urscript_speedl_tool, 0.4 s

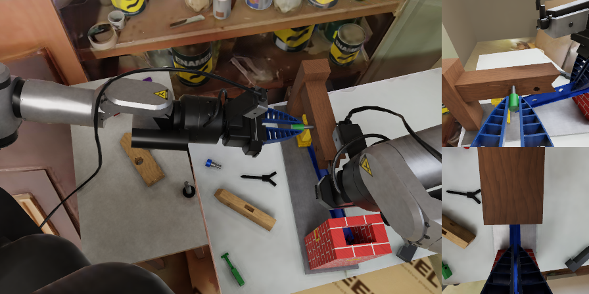R 216 663 187, -3 99 16, 99 2 10, 4. L 143 631 321, 97 23 3, 3 1 -100, 15. Camera 775, 0 91 41, 100 0 0

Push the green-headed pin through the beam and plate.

speedl(in_tool([0.000, 0.000, 0.000, 0.00, 0.00, 0.00]), a=5) # right
rq_move(255) # right
speedl(in_tool([0.008, -0.001, 0.003, 0.00, 0.00, 0.00]), a=5) # left
rq_move(255) # left
